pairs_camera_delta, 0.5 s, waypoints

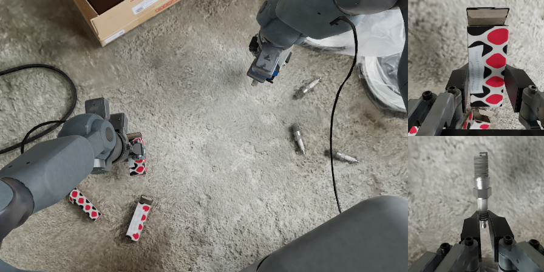R 140 -171 1478, -4 15 99, -91 -42 3, 10. L -154 48 1438, 20 14 97, 97 -16 -18, 33. Camera 1476, 0 -17 -99

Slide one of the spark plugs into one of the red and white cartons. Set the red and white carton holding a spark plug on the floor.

R: position x=-90 y=+65 z=-29 rotation rx=+4.5 ry=-19.2 rz=-13.9 grip=-5 | L: position x=+71 y=+8 z=-1 rotation rx=+0.9 ry=+7.2 rz=-1.3 grip=-6
